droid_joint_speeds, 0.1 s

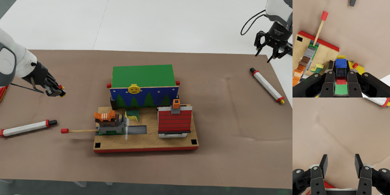R joints -1 13 -9 -88 3 100 36, 626 -495 263, 0 0 -100, -71 -70 1, 51. L joints 4 -31 -8 -142 -22 118 -114, 427 341 237, 15 -25 -96, 84 55 -2, 18. Camera -2 -10 827, 57 2 -82, 4 -100 0

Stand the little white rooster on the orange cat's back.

[0.00, 0.00, 0.00, 0.00, 0.00, 0.00, 0.00, 0.42, -0.21, -0.08, -0.10, -0.05, -0.06, -0.05, 0.09, 1.00]
